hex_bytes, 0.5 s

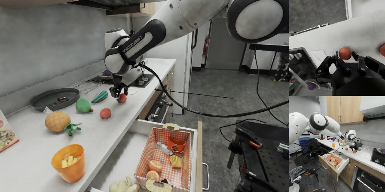R -137 342 699, -5 97 23, -54 17 -83, 61. Camera 577, -2 44 90, 100 4 0

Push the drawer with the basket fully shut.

81F7C86E48107E880151E
